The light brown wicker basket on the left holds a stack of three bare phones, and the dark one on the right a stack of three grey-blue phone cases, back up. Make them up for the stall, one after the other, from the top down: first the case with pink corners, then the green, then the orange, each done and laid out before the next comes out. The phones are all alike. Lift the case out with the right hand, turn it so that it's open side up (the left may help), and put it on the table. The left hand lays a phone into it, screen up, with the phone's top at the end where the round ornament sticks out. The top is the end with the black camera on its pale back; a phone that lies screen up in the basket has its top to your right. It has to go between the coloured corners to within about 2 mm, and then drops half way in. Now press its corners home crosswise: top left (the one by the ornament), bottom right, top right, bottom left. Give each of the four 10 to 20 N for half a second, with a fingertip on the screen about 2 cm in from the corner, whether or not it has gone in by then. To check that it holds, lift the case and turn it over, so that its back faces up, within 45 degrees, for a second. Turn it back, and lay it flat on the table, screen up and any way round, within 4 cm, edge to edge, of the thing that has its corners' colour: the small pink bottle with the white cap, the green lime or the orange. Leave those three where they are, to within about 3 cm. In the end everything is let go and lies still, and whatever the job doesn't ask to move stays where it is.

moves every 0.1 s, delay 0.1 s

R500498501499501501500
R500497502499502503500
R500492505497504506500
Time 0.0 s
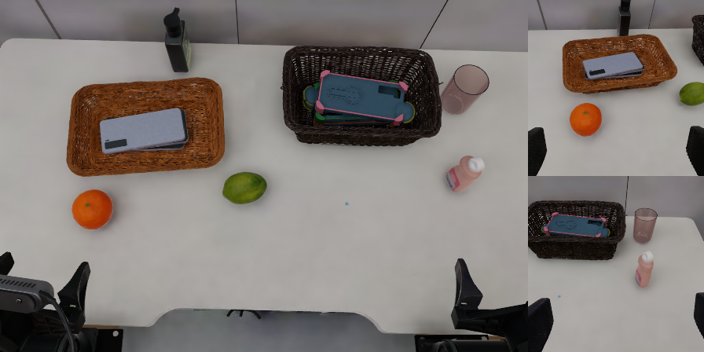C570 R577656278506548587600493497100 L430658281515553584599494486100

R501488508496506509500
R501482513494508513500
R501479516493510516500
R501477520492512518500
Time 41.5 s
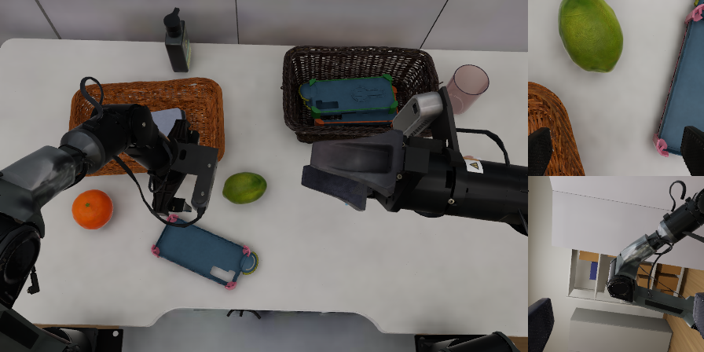C570 R511606294401500515503598518098 L469701326528596499484504401092

L482480527502494501500
L480480525502494502500
L475479526502493502500
L471476530503491502500
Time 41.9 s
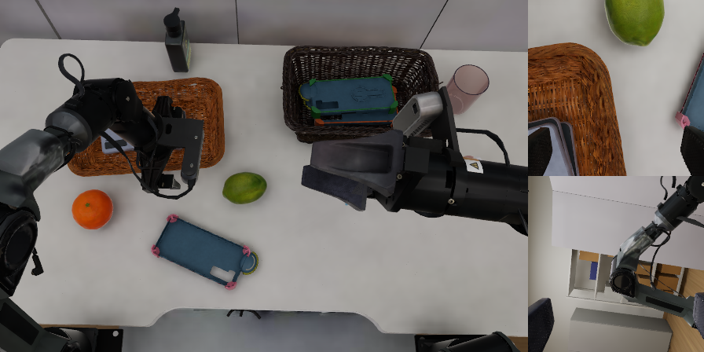C570 R511606294401500515503598518098 L463697334526597503493505400092

L477480523503493502500
L475479521502493502500
L471478522502492503500
L468476524502491503500
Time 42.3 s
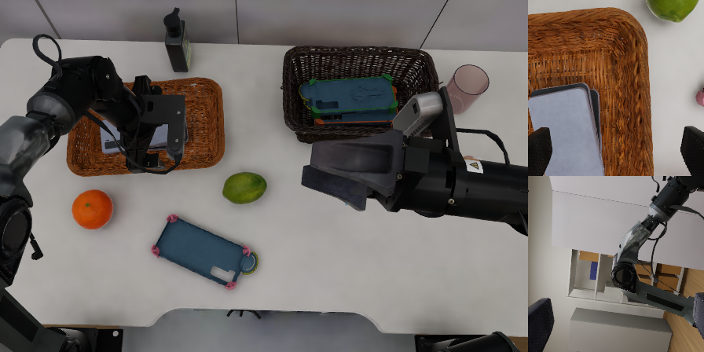C570 R511606294401500515503598518098 L455693342524597506503506400092

L473479519502493503500
L476481515502494502500
L478482513502494502500
L480483512502495502500
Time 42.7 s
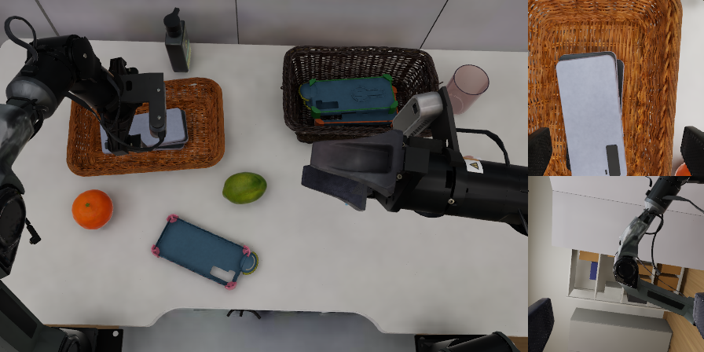C570 R511606294401500515503598518098 L447690348521597509511506401092

L482483511502496502500
L485484509502497502500
L487485507502497502500
L488486507502497502500
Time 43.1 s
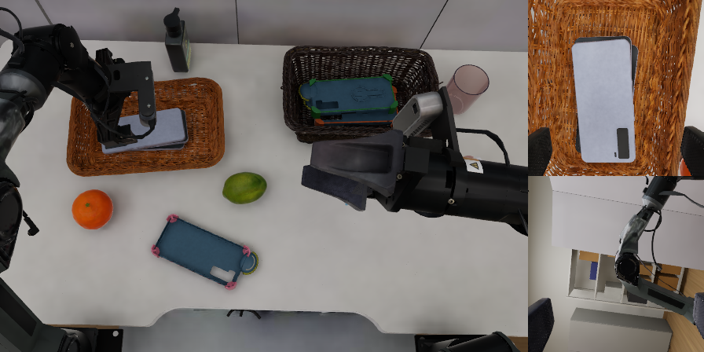C570 R511606294401500515503598518098 L443688351519598510515507401092

L489486506502497502500
L489486506502498501500
L489486506502498501500
L491486505
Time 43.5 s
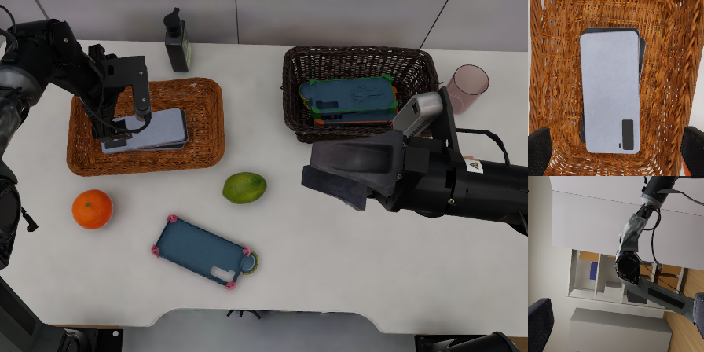C570 R511606294401500515503598518098 L440688352518598510518507402092

L494487503
L496488502
L496489502
L496489502
L496488502
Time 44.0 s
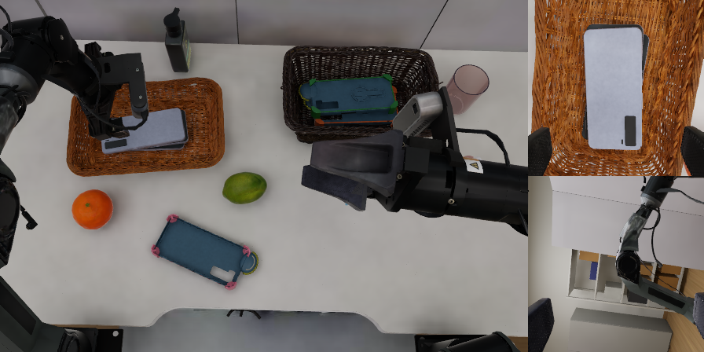C570 R511606294401500515503598518098 L440687353518598510518507402092

L497490502
L498492501
L499494501
L500496501
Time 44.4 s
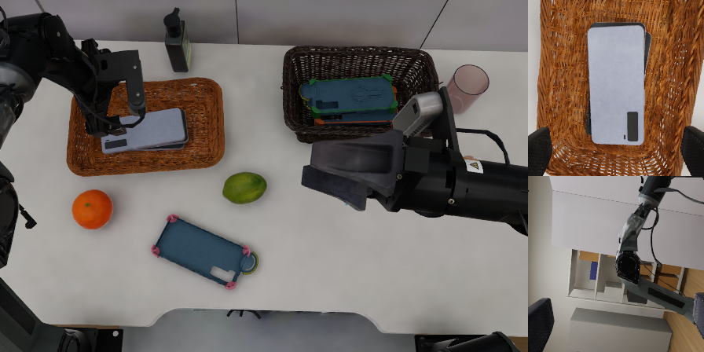C570 R511606294401500515503598518098 L439685353517598511518508402092

L500498501
hold
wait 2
L501509501498500502500
L503518503496499504500
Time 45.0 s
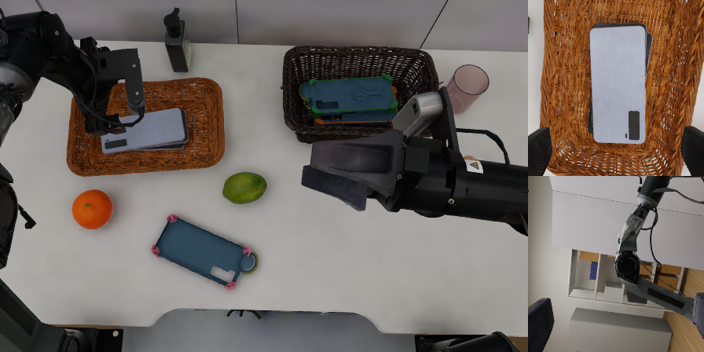C570 R511606294401500515503598518098 L439685353517598512519509402092

L504532505493499506500
L508543505491499508500
L509548506490499509500
L507534505494500506500
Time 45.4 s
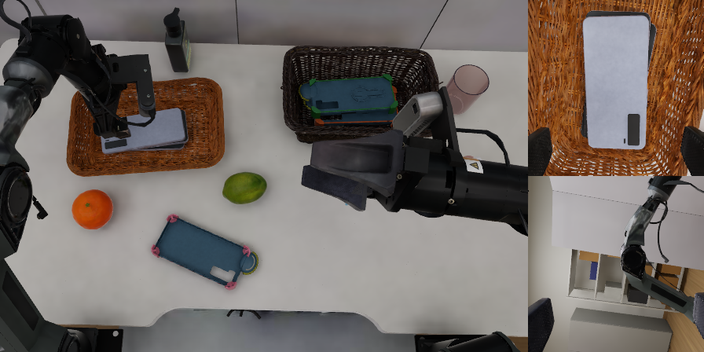C570 R511606294401500515503598518098 L440696354509600503520501402092

L505531504496500505500
L505530504497500505500
L505531504497500505500
L506529504498501504500
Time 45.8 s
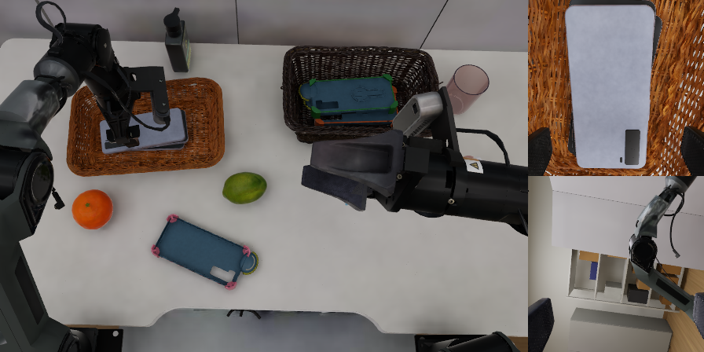C570 R511606294401500515503598518098 L441705354502600497521497402092

L505525504498501503500
L505519505
L504516504
L504514503
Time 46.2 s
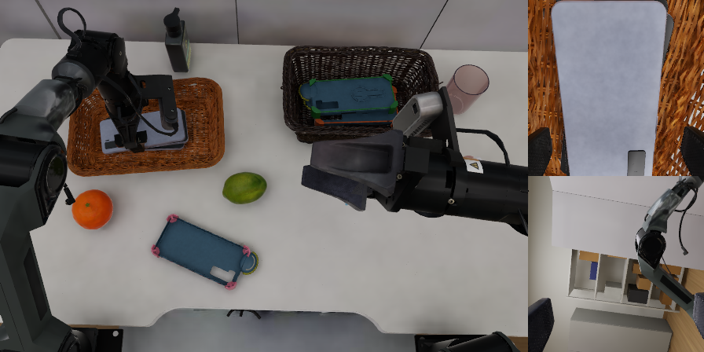C570 R511606294401500515503598518098 L441711355500600494521495402092

L503514503
L503515502
L503516501500501501500
L503517500
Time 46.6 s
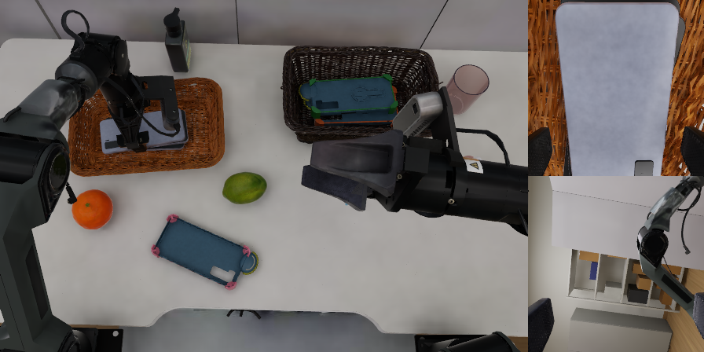C570 R511606294401500515503598518098 L441713356500600496521496402092

L503514499
L503511498
L503509498
L503508498
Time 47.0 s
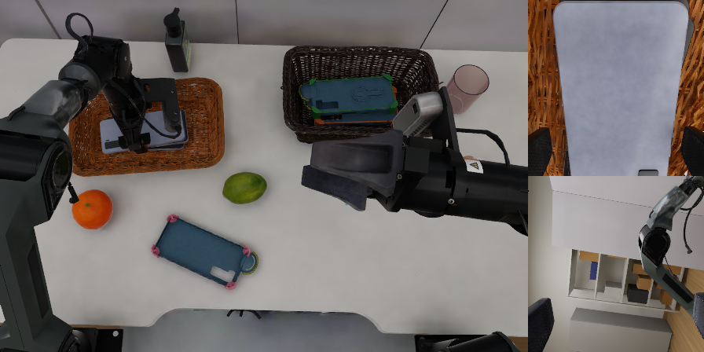C570 R511606294401500515503598518098 L441714356499600496521496402092

L503508498
L503508498
L503507498
L502504499
hold
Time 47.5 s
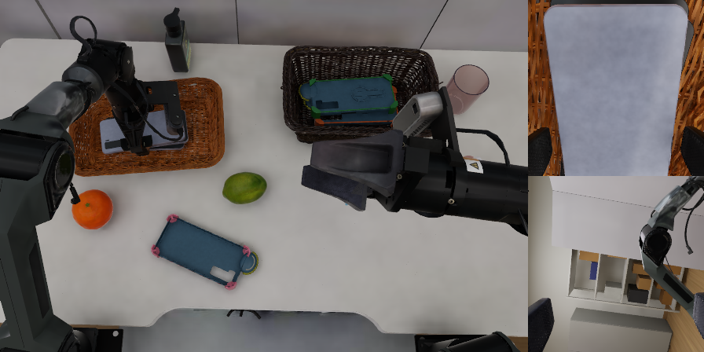C570 R511606294401500515503598518098 L442716355499600495520496402092

hold
hold
hold
L500500500500500500460
L500500500500500500460
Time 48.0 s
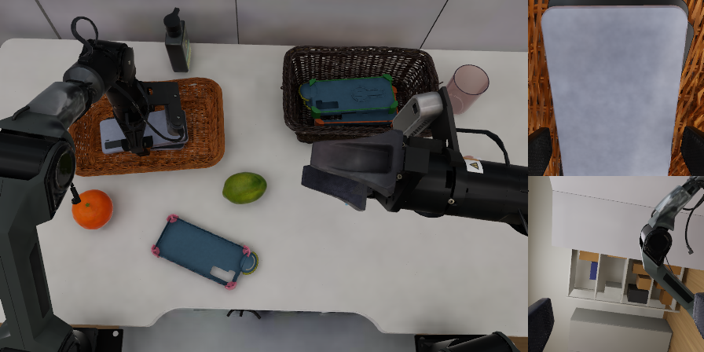C570 R511606294401500515503598518098 L442716355499600495520496402078

L500500500500500500460
L500500500499500500460
L500500499499500500460
L500500500500500500460
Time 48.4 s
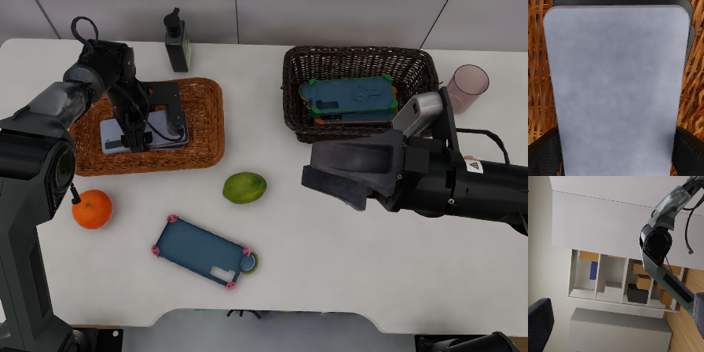C570 R511606294401500515503598518098 L442716356499600496520496402075

L500496501
L500492501
L500480501501500500490
L500467501503500500490
L501454500505497499490
L502444502507494498490
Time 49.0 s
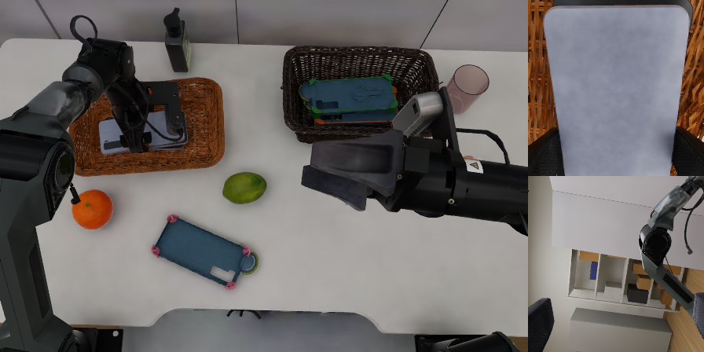C570 R511606294401500515503598518098 L442712355499600495520496402075

L503448500507488497490
L504457497506483496490
L506468495505479495490
L507476492503476495490
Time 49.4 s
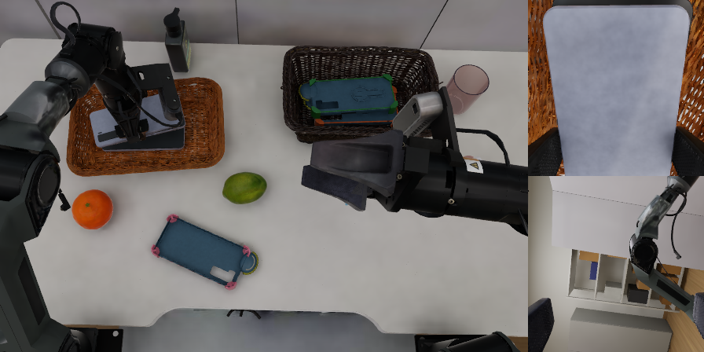C570 R511606294401500515503598518098 L443701354501600501535501407075

L508479492502475494490
L508480493503474494490
L509479494503474493490
L509479495504474493490
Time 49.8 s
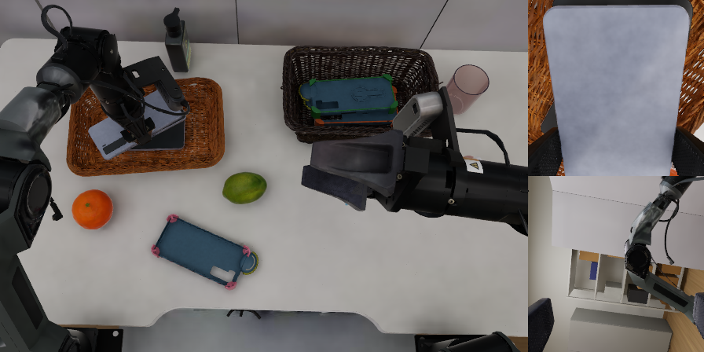C570 R511606294401500515503598518098 L444698350504600500560497420075

L509479496504474493490
L508480497504474493490
L508480497504474493490
L508480496503475493490
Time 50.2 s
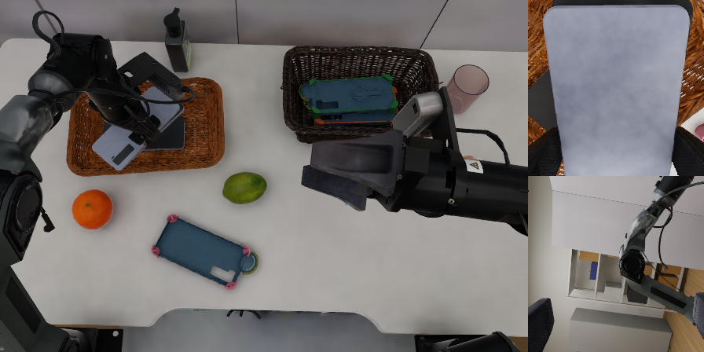C570 R511606294401500515503598518098 L445696347508600501580494441075

L508480496503475493490
L508480496503474493490
L508481497503474493490
L509481497503474493490
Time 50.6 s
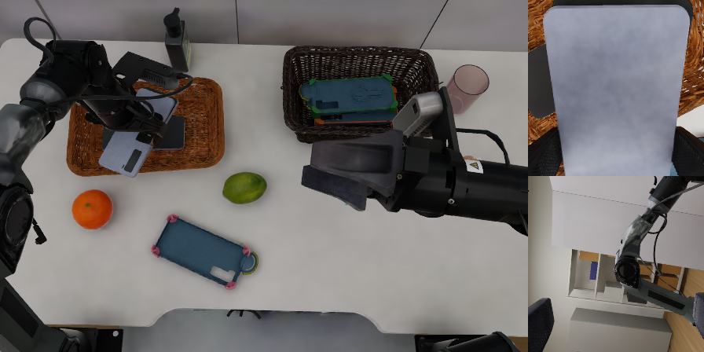C570 R511606294401500515503598518098 L446694344511599502593490466075

L509481497503474492490
L509481496503474492490
L508481496502474492490
L508481497502475492490
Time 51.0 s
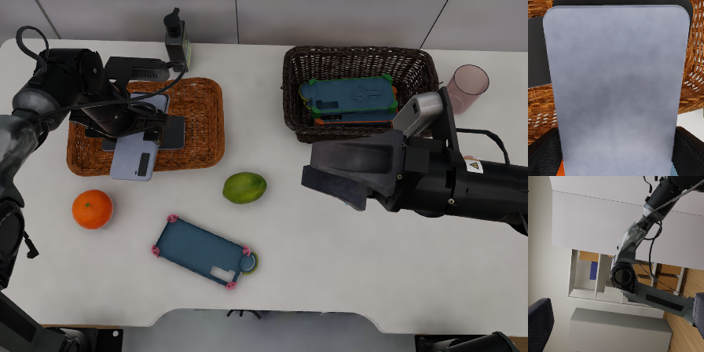C570 R511606294401500515503598518098 L448691340515599504599485494075

L508482497502475492490
L508482497502475492490
R498501502498500499500 L507482496501474492490
R497502504496500499500 L507482496501474492490
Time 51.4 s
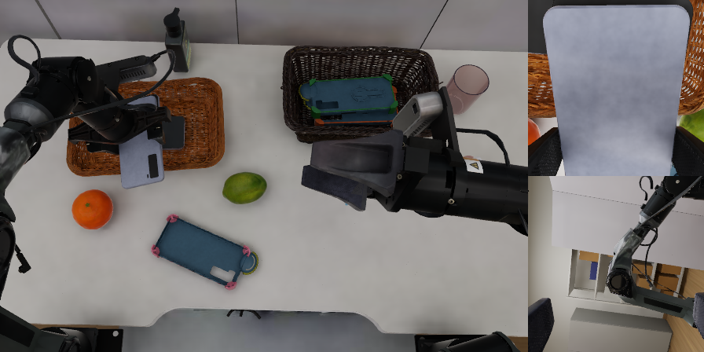C570 R511606294401500515503598517098 L449690337519598505596480522075

R494506509491499498500 L508483496501474492490
R491510515486499497500 L508483497501475492490
R486513520481498496500 L508483497501475491490
R484517524478497495500 L507483496501475491490
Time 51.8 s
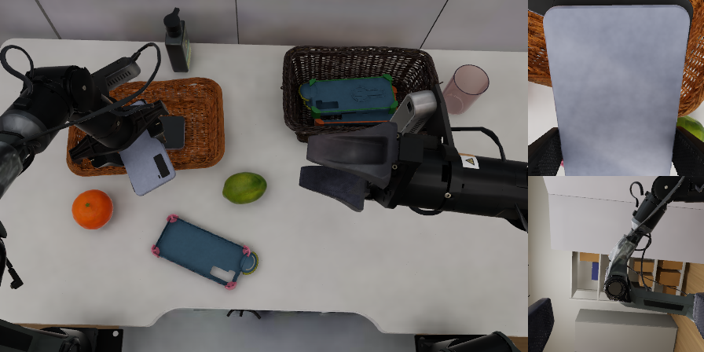C570 R510608297401503513504600505098 L450688334522597507585477548075

R482519526476498494500 L507484496501475491490
R482521526476498494500 L506484497501474491490
R481521524476498494500 L506484497500474491490
R481523524476499493500 L507484497500475491490
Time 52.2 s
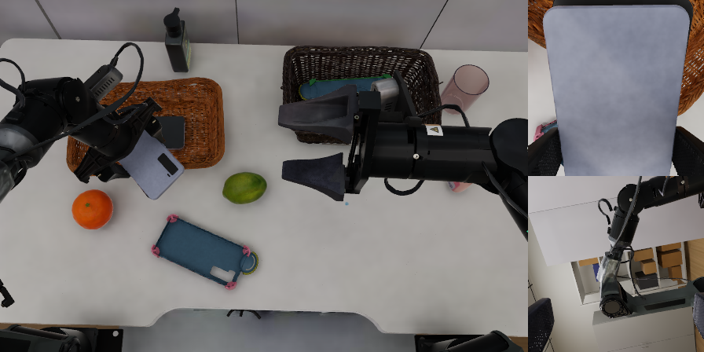C570 R504616305401512508510597478098 L451686330526596509566475571075

R481525522476499492500 L507485497500475491490
R480526522476499492500 L507485496500475491490
R480528521476500492500 L506485496499475490490
R480529520477500492500 L506485496499475490490
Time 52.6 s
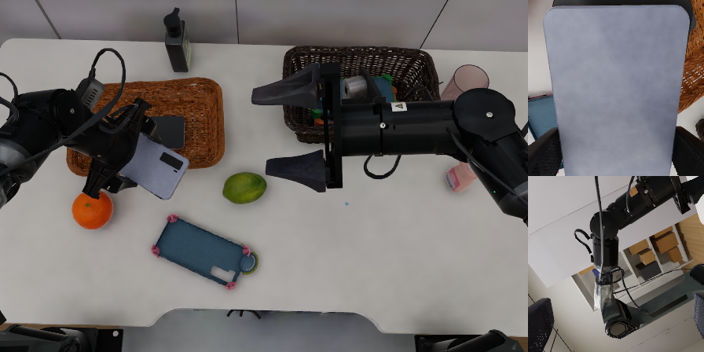C570 R499625312402520501517586452098 L452685327529595512543476587075

R480531519477501492500 L506486497499475490490
R479532519477501491500 L505486497499475490490
R479534518477501491500 L505486497499475490490
R479535517477501490500 L505486497498475490490
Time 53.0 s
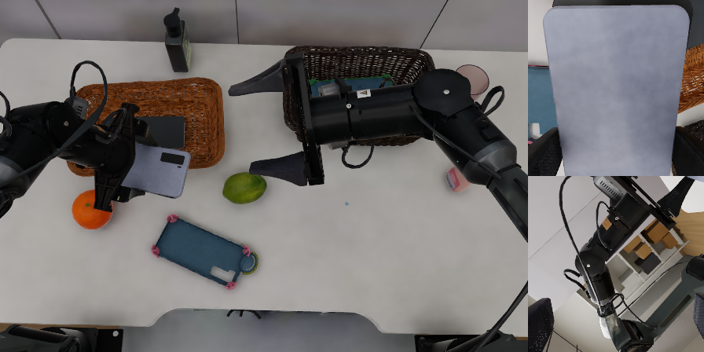C570 R493636318404528495524569432098 L453684323533593514516480597075

R479536515477502490500 L505487498498475490490
R480537514477502489500 L505487497498475490490
R480539512478503489500 L505487498499477490490
R480540512478503489500 L505488499499479491490
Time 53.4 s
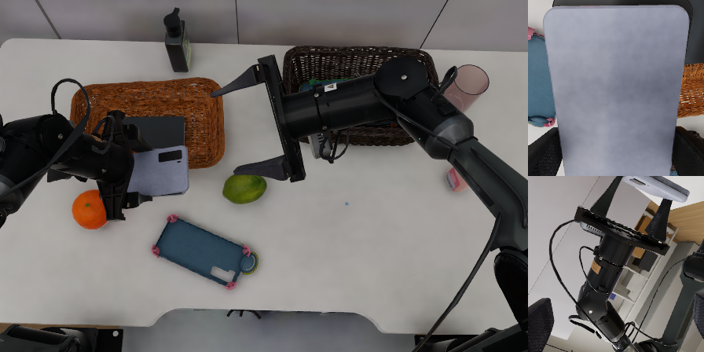C570 R487648323407535488528546416098 L453683320536592516489487598075

R479541510479503489500 L504488501500484493490
R479542509479503488500 L504488503502488494490
R485529505486503491500 L504489504503493496490
R482526502489503493500 L503489505504496497490
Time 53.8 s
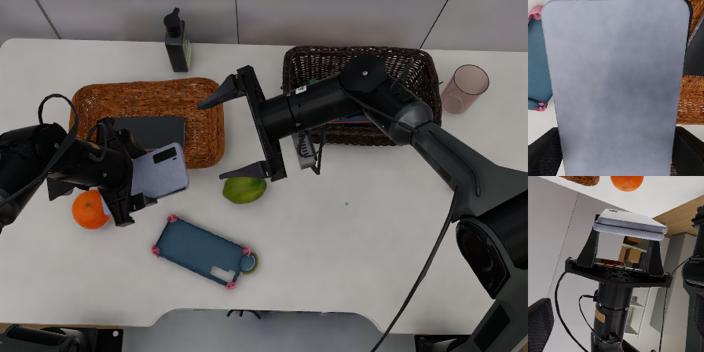C570 R482662325411542481530521407098 L454683318537591518475491596075

R478524501492502494500 L503489506504498497490
R480519501494502496500 L503489506505499498490
R479517499496502497500 L503489506505499498490
R479514499498501498500 L502491505504499498490
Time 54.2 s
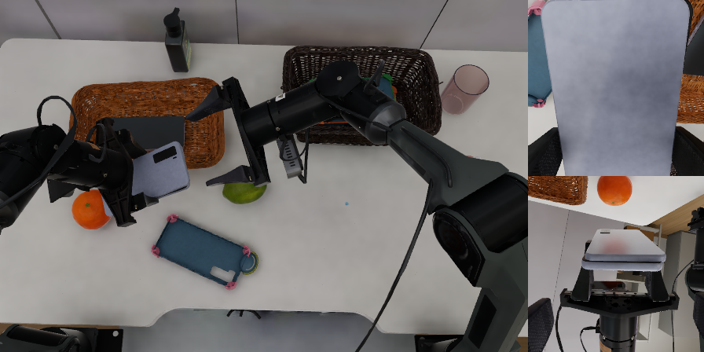C570 R477668324413544479530514406098 L454682319537591520473490596075

R478512499 L502494504
R481509499 L501496503
R483507500 L500498502
R485505500 L500498502
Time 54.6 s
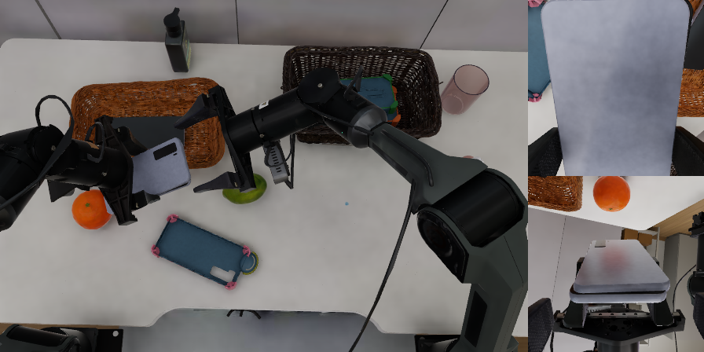C570 R471672323413545478531513406098 L455681319539590521472489595075

R486505500 L500498502
R487504500
R488504501
R488503501
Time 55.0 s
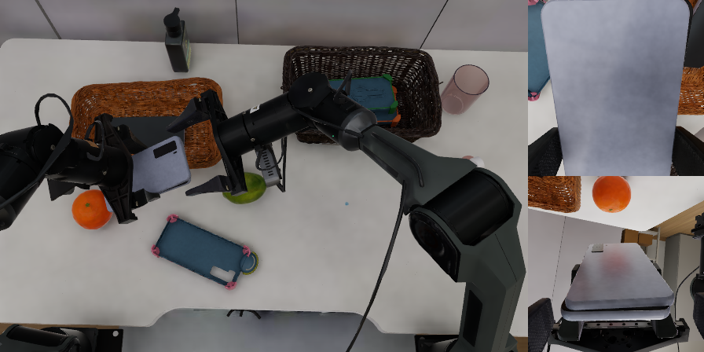C570 R469673323413545478531513406098 L455680320539590522472488595075

R489503501
R491502501
R493501501
R494500501
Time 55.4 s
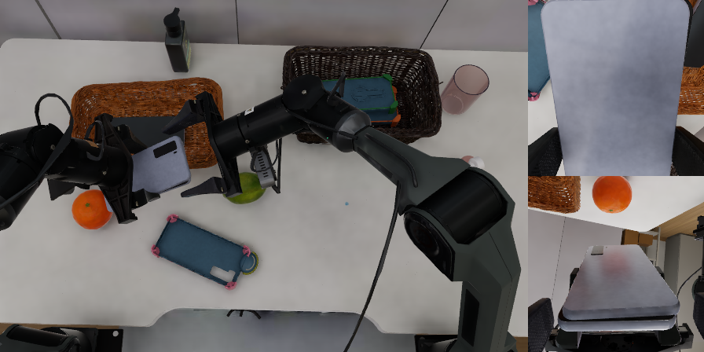C570 R467674323413545478531513406098 L455680320539590522472488595075

R495500502
R495500502499502500460
R495500502499502500460
R496500501499501500460
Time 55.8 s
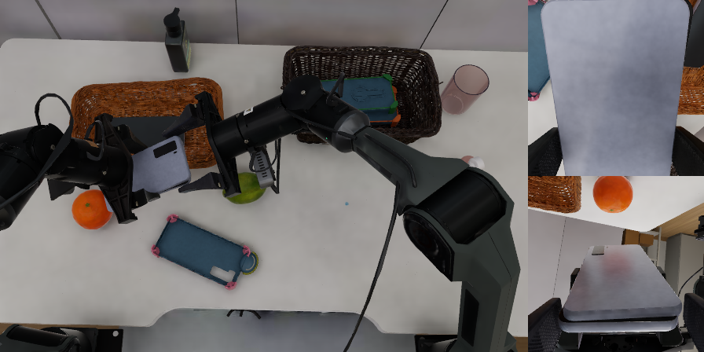C570 R467674323413545479530513405075 L454680320538590522472488595076

R497500499499500500460
R497501499499500500460
R498500499499500500460
R498500499
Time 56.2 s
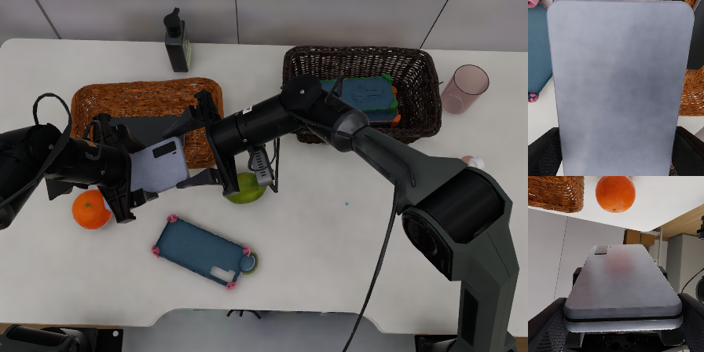C570 R466674323413545479530513405075 L454680320538590522472488595076

R498500499 L502500499
L502500499
L502500499
L502500499
L502500499
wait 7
L501500499500500500514
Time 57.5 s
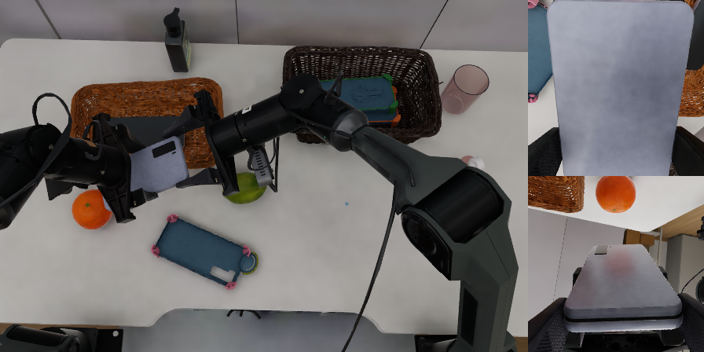C570 R466674323413545479530513406075 L454681320538590522472488595076

L501500499500500500514
L502500499500500500511
R503493501503499501490 L495505499
R505487503504499503490 L492507499498499502500
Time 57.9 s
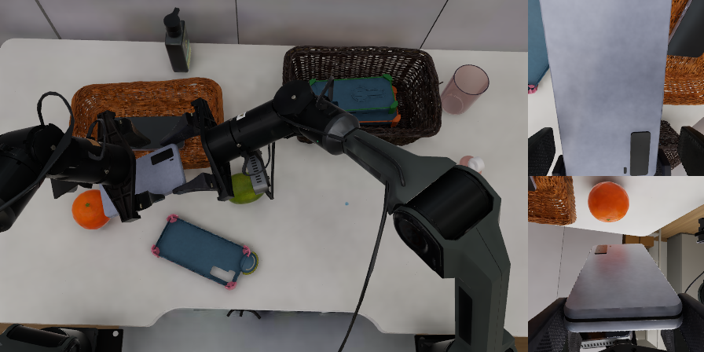C570 R465678322414546478529507404075 L457678320541588524473487595087

R505487503504499503490 L492507499498499502500
R504488503504499502490 L493507498498499502500
R503492501 L496508498
R502496500 L499510499
